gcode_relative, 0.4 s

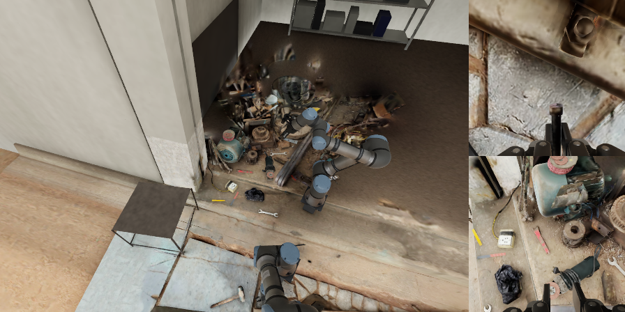R 377 -337 723, 48 1 -88, -2 -100 -2, 26. L 17 468 82, -4 -3 -100, 52 85 -5, 12. Camera 35 817 1882, 34 -55 -76, -85 -53 0

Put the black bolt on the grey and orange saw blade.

T1 G91 G1 X0.0 Y0.0 Z0.0 A0.0 B0.0 C0.0 S26.0
T2 G91 G1 X84.3 Y0.4 Z76.2 A2.9 B-1.6 C-19.6 S0.3
